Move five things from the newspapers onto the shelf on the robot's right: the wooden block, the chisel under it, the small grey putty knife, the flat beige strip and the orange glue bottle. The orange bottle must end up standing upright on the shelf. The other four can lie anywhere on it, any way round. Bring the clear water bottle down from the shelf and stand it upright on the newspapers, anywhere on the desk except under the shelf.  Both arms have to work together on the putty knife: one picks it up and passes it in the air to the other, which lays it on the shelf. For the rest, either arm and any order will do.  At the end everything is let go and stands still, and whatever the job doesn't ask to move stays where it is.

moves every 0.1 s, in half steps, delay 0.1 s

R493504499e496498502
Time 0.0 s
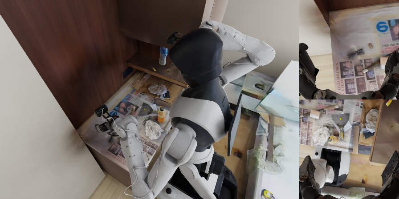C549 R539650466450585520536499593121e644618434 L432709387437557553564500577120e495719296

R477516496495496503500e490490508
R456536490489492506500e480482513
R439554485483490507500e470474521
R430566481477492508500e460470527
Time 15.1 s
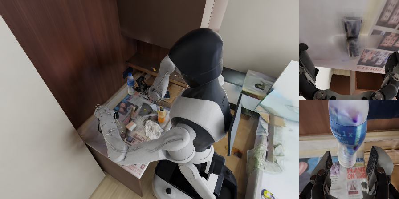C549 R468748512421523557558499581064e533658468 L429768398502600499594498466114e466694331

L504544498500480500460
L504526500499496498464e493484504
L500512500500500500476e488472502
L493508492497500504489
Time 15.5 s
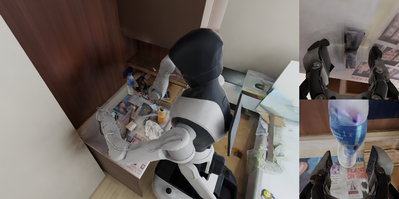C549 R468748512421523557558499581064e533658468 L431775399503600501597498477060e466695332

L494504494498498501460
L499502498500500500460
L499500498500500500466
L499500498500500500484
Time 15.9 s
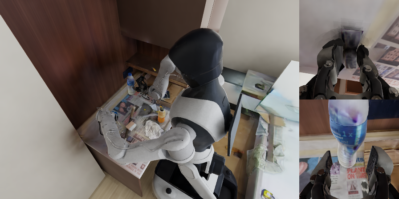C549 R468748512421523557558499581064e533658468 L430776398502600500597498477022e466694332

L499502498500500500486
L499500498500500500486
L499500498500500500486
L499494498
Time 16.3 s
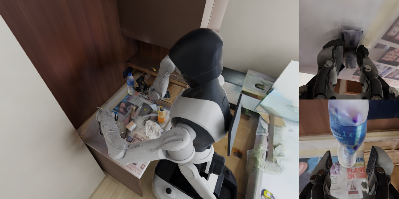C549 R468748512421523557558499581064e533658468 L430776398502600500597498477022e465694332

L500486500
L497472506501490502490e488472500
L494462510501480502490e486464499
L488450511502472504490
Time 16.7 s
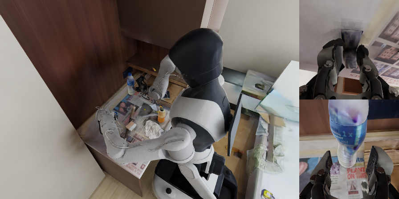C549 R468748512421523557558499581064e533658468 L430772399502600500598498483022e464691332

L489446513502466504490
L489442517504462503490
L489440522505462502490e489460504
L489440522506462503490e487454505
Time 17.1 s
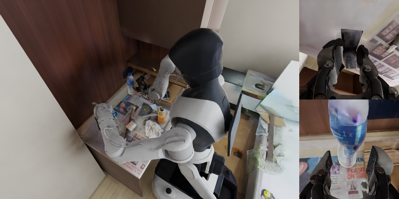C549 R468748512421523557558499581064e533658468 L428764401500600501600499505022e463687332

L482440517501464506490
L486442517502464504490
L489444522504462503490
L490442524505462502490e493454513
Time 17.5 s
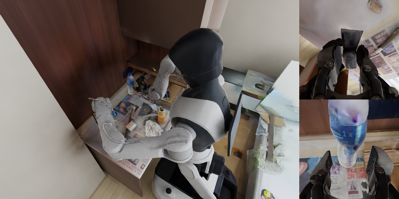C549 R468748512421523557558499581064e533658468 L426752405498600503595501532022e461680333

L491442525505464502490e494448515
L480440518501464506490
L486442519502462504490
L490444524504462503490
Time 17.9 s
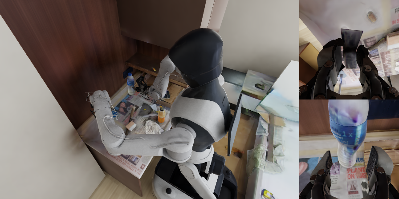C549 R468748512421523557558499581064e533658468 L424741409495600505582501557022e460672336

L490442524505462502490e503452521
L490442524505462502490e504446523
L480442518501462506490
L487442521502462504490
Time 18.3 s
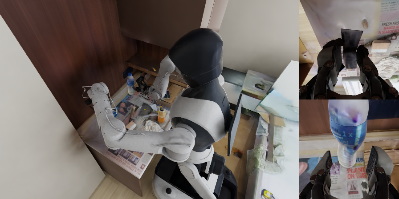C549 R468748512421523557558499581064e533658468 L421729413492599506559500581022e461663340

L489444522504462503490
L488444523504462503490
L490442524504462503490e515450535
L491448521504462503490e517448532
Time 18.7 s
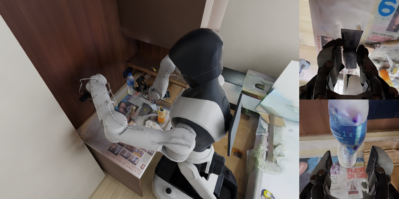C549 R468748512421523557558499581064e533658468 L419718418490599506534498594022e462658346

L482452512501462506490
L490474508500478504490
L500490504
hold
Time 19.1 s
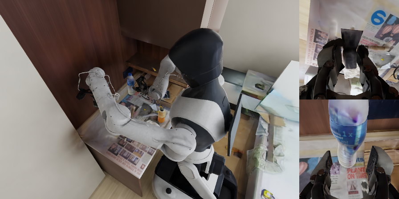C549 R468748512421523557558499581064e533658468 L417711420486599504515498599022e465651350

hold
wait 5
R488492486498498501500e500492496
R457472451496494502500e496476484
R418442401492488502500e494452469
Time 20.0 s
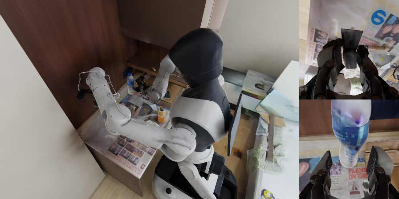C549 R466747510421524556558500582064e533656466 L417711420486599504515498599022e465651350

R391412352490480503500e495432453
R383386313491472505500e498420439
R394376282492468502500e505414426
R418374264495466498500e513414420
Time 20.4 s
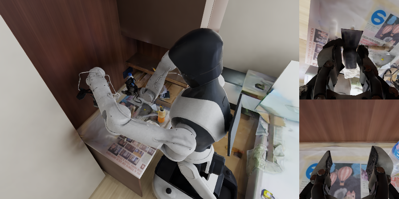C549 R445730479413527542545505589064e533644457 L417711420486599504515498599022e465651350

R447382262500464496500e519420419
R478400277504466495500e524432423
R502422309506470494500e526446431
R513448354508478493500e522460445
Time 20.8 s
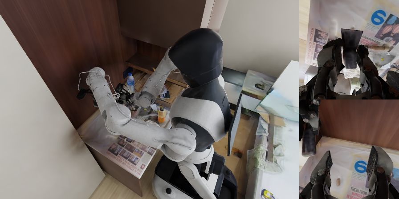C549 R435709434407530522524503597064e536629442 L417711420486599504515498599022e465651350

R512470414505486497500e515478464
R506490465502494499500e506492485
R503498494
hold
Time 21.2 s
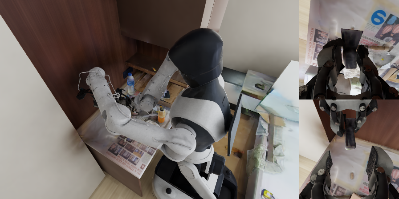C549 R437704419406532515515500599064e539625435 L417711420486599504515498599022e465651350

hold
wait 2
L526484497
L553466493
L555460492
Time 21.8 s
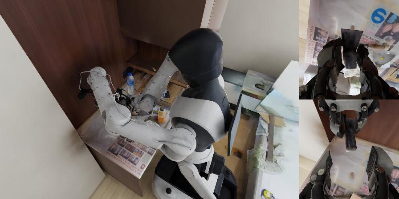C549 R437704419406532515515500599064e539625435 L422709421487599505514497599022e465648349

L532464483
L511478483497500506490
L507488492
L505498497
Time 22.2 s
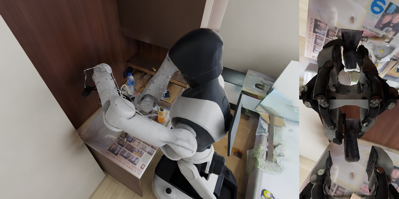C549 R437704419406532515515500599064e539625435 L428703419486599504515498599022e469635346

hold
hold
hold
hold
R500500500500500500460
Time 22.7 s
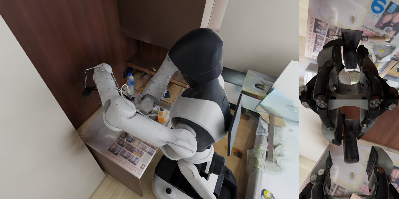C549 R437704419406532515515500599064e539625435 L429703419486599504515498599022e469634345

R500500500500500500460
R500500500500500500460
R500500500500500500476
R499500498500498500482
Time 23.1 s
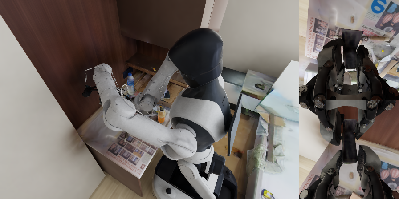C549 R437704419407532515516499599027e539625435 L429703419486599504515498599022e469634345

R499500498500498500483
R499500498500500500483
hold
hold
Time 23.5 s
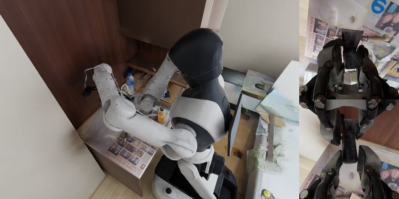C549 R437704419407532515516499599027e539625435 L429703418486599504515498599022e469634345

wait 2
L499498498499500498531
L498498496499500498531
L494486497500500500523
L490474499500500500506e521472513
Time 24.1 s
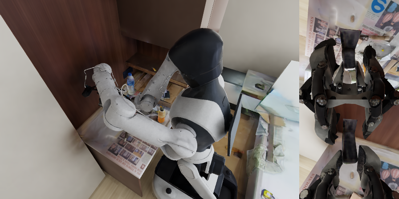C549 R437704418407532515515499599027e539625435 L429702418487599504515498599048e470633345

L480450481e528456505
L465430458
L452426442499498503540
L441430434499498503540
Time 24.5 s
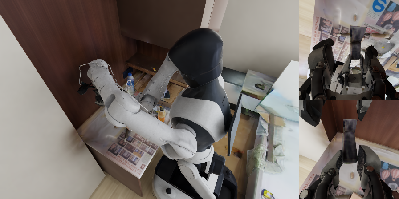C549 R437704418407532515515500599027e539625435 L425692414488599504517498599057e473627345

L460460456499496503540
L484486484501496502535e508488498
L498500496500500500523e506492503
L495500496498500501510
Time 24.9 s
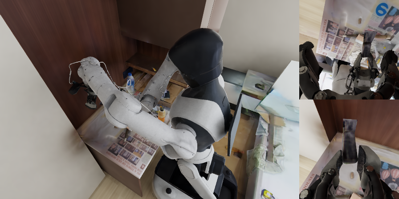C549 R437704418407532515515499599027e539625435 L419685407487599505515497599111e475624343

hold
hold
hold
hold
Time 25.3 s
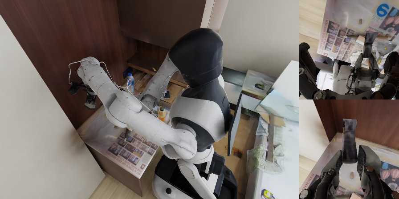C549 R437704419407532515515499599027e539625436 L419685407487599504516498599116e475623343

R495500523500504500490e499500507
R481502586501516497490e501502522
R468506670501532493490e501506543
R472510751500546488490e502510561
R496514811500556484490e505514575
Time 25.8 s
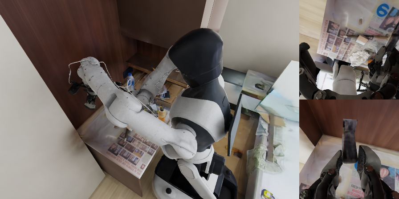C549 R434704435410535525526499596027e539625439 L419685407487599504515498599116e475623343

R535520849501562481490e509520582
R532512715501538490490e506514549
R561514713501538490490e509516550
R602526764498548483490e512522564
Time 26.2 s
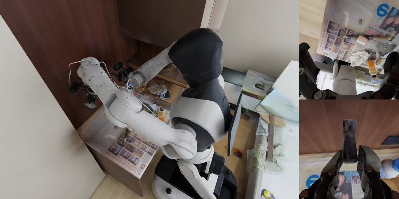C549 R439708497431545557561493579026e540628454 L419685407487599504515498599117e475623343

R585512709500538488490e512516551
R593510673500532488490e512516542
R616516681498536485490e513520545
R635508691501540486490e518522549
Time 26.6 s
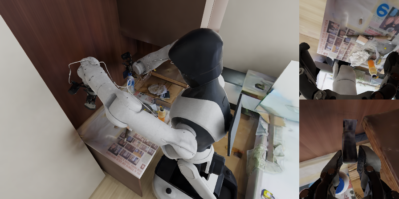C549 R459711539454552572579487560026e543632463 L419685407487599504515498599117e475623343

R584506607501522493490e511514528
R531502540501508497490e504506511
R506502506
hold
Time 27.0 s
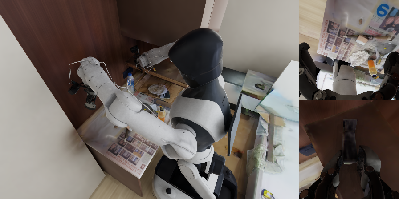C549 R474712559468553578586482548026e545634470 L419685407487599504515498599117e475623343

R496500497
R496500497
R496500497
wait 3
R499508498
R498514496
R501514497
R500510500
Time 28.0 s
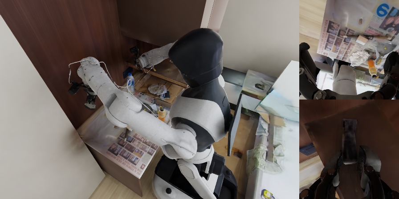C549 R473714558467553578586482548026e544635470 L419685407487599504515498599117e475623343

R503504501500500500514
R504502503500500500510
R509492491500500500515
R513482479500500500509
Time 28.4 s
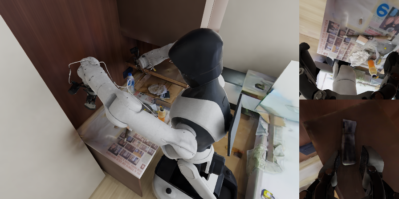C549 R474715558468553578586482548036e545635469 L419685407487599504515498599117e475623343

R520464457500500500506
R524452441
R494440428
R465436421
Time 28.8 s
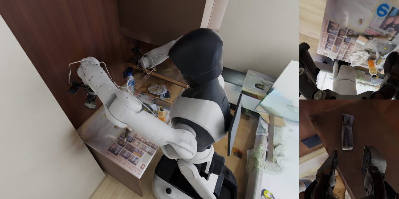C549 R478708549468554578586482547043e548627465 L419685407487599504515498599117e475623343

R446434415
R447434417
R449434423501498502525
R450436427502498504525
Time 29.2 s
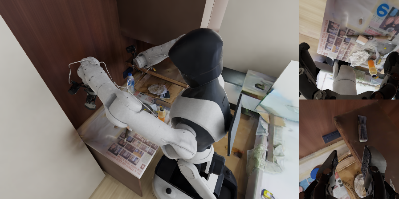C549 R470697535469554578586481547043e548621456 L419685407487599504515498599117e475623343

R471462456501498502516
R489484483
hold
hold
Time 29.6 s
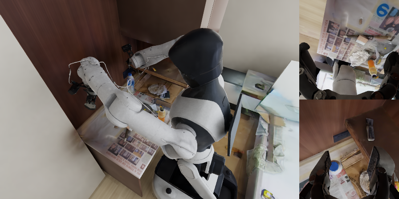C549 R464690525467553578586482548068e547619450 L419685407487599504515498599117e475623343

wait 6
R503510501e498502501
R512540500499492494500e496506505
R524584498496484484500e493510508
R546626493493478474500e488516511
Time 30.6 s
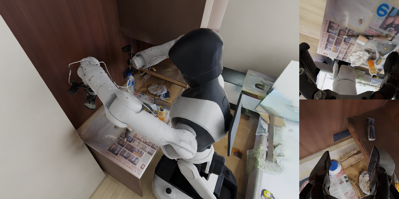C549 R464691525466553577584481551068e547619449 L419685407487599504515498599117e475623343

R569658480488472470500e487518514
R599680464482470467500e485520515
R629692447473470463500e484524516
R655690426465472462500e484524516
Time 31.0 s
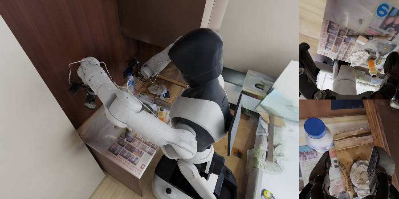C549 R476720521462566565567471568068e545622452 L419685407487599504515498599117e475623343

R677674407459476463500e485526518
R689650391454482466500e485524515
R688618385454488471500e487524514
R675588383456492474500e489522513
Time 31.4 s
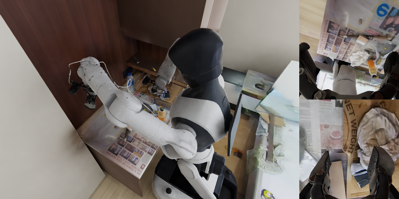C549 R512758500473591532544482588068e542627455 L419685407487599504515498599117e475623343

R651558394461498478500e491518512
R614534417470500482500e493514508
R568516449483502489500e496508505
R527506478494502497500e499504503
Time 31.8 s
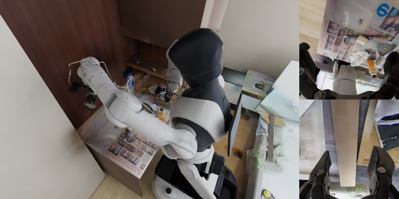C549 R539769481486599508540499591068e540630457 L419685407487599504515498599117e475623343

R506502494
hold
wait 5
R500512500
R499524498
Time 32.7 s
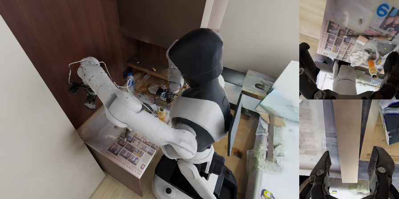C549 R541770479486599506541500591068e540631457 L419685407487599504515498599117e475623343

R499530498499498498500
R497522499
R497516499
R497514499e502512517
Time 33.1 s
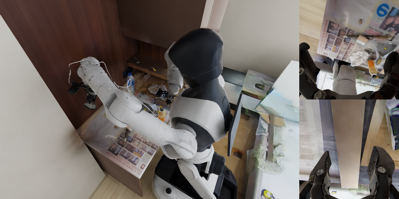C549 R541775479487599505540500591068e538635459 L419685407487599504515498599117e475623343

R497512499e502510517
R497510499
R498506501501500502460
R498502501500500500460
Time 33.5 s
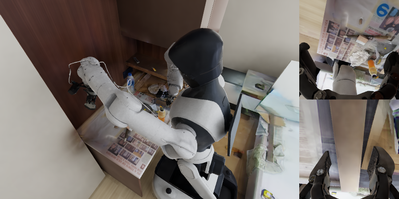C549 R541777479487599505541501591062e538637461 L419685407487599504515498599117e475623343

R498500501500500500468
R498500501500500500482
R498500501500500500482
R498500501500500500482
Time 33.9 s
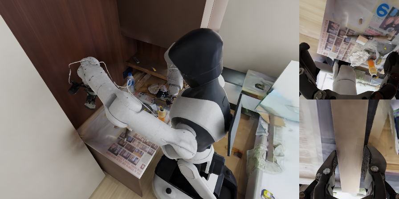C549 R541777479487599505541501591044e538637461 L419685407487599504515498599117e475623343

R498486501
R496472502
R497444506504500500490
R496424509506502499490
R494402515510504497490
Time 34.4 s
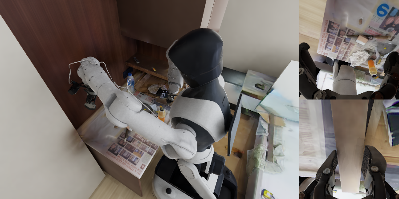C549 R541770479488599506541500591044e542630458 L419685407487599504515498599117e475623343

R492388518511504496490
R489380522511504496490e590404439
R490380524512506498490e603414446
R487380521512506500490
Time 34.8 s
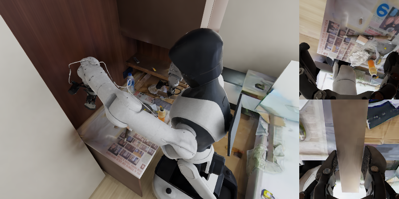C549 R542748482494599512544491589044e554613445 L419685407487599504515498599117e475623343

R488380520511504499490
R490380524512504498490
R487378526513506499490e599466452
R488390523512506498490e589476471
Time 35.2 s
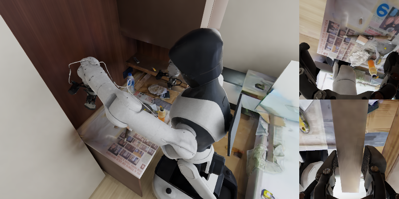C549 R542725486499598519547484587044e571602432 L419685407487599504515498599117e475623343

R485402518511504499490
R489444513507502501490
R492478507e517498498
hold
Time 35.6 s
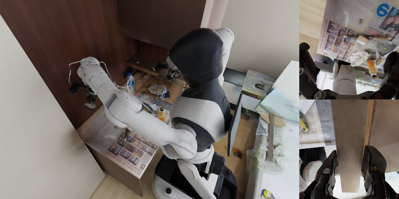C549 R541710489501597524549479584044e583599427 L419685407487599504515498599117e475623343

hold
hold
hold
R498500517505502497490e490502508
R494502556515508490490e463506527
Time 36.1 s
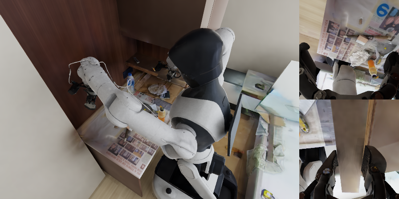C549 R540710489501597525550478584044e582599429 L419685407487599504515498599117e475623343

R491506599526514481490e431514549
R490510627535518476490e410526565
R490512627537518475490e407538567
R493514607531516478490e418540559
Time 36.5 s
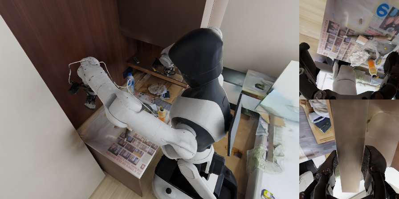C549 R539709510517588544553454571044e571602437 L419685407487599504515498599117e475623343

R496512566519510485490e446532539
R498508526508504493490e476514518
R499504507
hold
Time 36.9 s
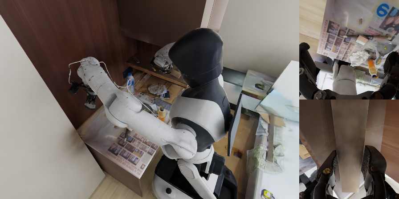C549 R538710521527580553553441561044e561608444 L419685407487599504515498599117e475623343

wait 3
R501506502
R501512502
R501512502
R502510499
